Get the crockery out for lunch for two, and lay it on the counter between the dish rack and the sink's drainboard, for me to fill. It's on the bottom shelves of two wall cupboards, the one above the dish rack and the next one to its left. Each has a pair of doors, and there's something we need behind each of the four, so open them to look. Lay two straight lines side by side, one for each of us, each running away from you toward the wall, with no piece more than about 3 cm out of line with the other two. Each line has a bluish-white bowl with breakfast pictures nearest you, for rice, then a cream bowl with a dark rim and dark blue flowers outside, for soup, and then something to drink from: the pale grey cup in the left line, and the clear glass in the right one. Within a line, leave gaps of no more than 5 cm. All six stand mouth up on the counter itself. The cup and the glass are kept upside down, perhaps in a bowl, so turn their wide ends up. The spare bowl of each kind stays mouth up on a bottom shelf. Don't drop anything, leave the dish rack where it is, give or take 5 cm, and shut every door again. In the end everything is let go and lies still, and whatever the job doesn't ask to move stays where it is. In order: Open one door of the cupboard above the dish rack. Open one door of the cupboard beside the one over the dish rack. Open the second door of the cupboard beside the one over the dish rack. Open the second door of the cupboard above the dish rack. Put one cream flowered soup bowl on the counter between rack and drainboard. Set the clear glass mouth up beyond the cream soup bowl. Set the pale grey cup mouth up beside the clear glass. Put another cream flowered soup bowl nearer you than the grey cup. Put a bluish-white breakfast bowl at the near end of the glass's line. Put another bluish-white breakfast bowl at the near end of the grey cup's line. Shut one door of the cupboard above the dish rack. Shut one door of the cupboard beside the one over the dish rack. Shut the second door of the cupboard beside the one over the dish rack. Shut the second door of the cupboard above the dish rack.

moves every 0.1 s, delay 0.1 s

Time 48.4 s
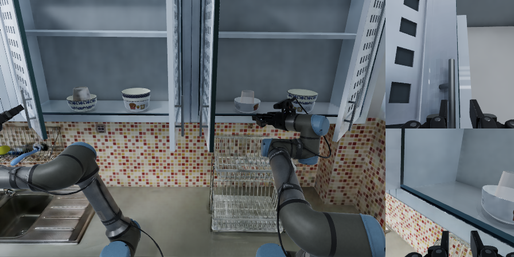C522 R576600546442517580579486560028 L340575485588453502502500400028

R554464561487518496500
R556467555487519496500
R557472550487519495500
R557477544487518495500
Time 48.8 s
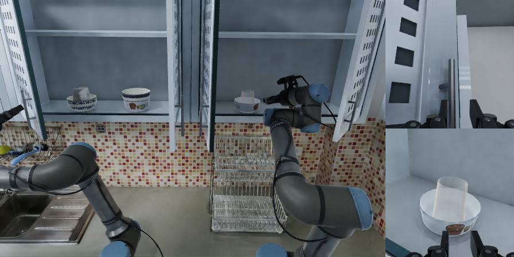C522 R594587568464533587590490542028 L340575485588453502502500400028

R556482537487517494500
R553486529487515494500
R549490523488514494500
R544494517489512495500
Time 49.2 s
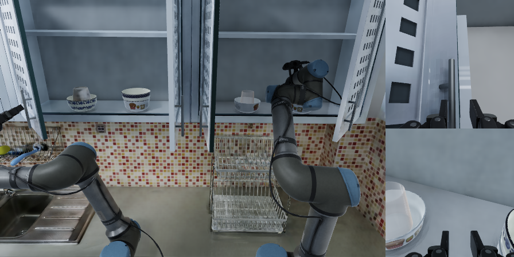C522 R614580582485549586596488524028 L340575485588453502502500400028

R538497512491511495500
R532498508493509496500
R523499505494506497500
R515499503496504499500
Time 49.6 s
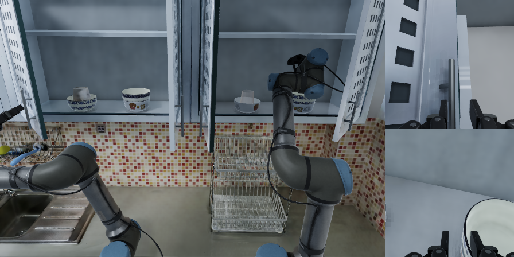C522 R627579587500559581598483513028 L340575485588453502502500400028

R506500501
R502501501
hold
hold
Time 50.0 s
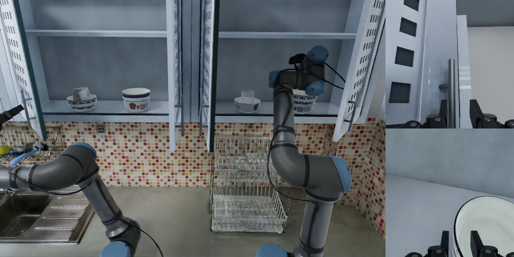C522 R629579587502561579598483511028 L340575485588453502502500400028

hold
R501511510
R501533529
R501543535
R500529523
R500509507
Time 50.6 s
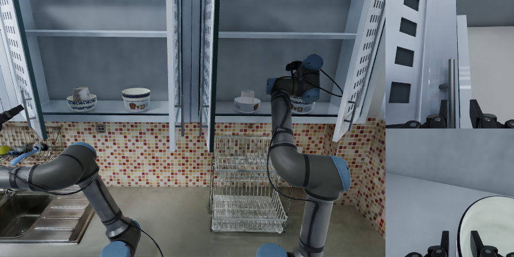C522 R629589596502561579598483511028 L340575485588453502502500400028

hold
hold
hold
R500500500500500500472
R500500500500500500472
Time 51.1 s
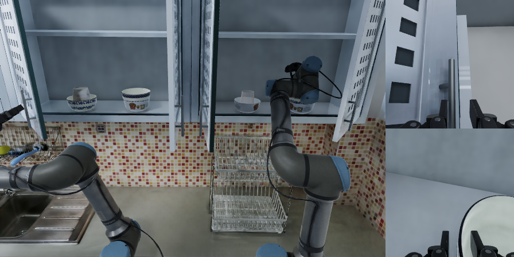C522 R629590597502561579598483511027 L340575485588453502502500400028

R500500500500500500473
R500500500500500500488
R500500500500500500492
R500500500500500500492
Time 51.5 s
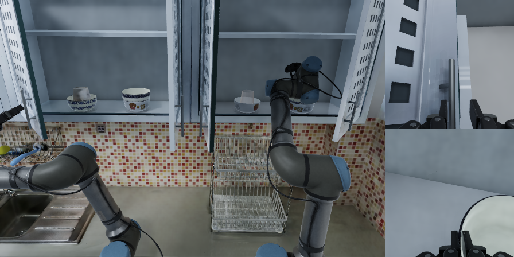C522 R629590597502561579598483510008 L340575485588453502502500400028

R500494500500500500492
R500488500
R500483500
R500483499
R500483499
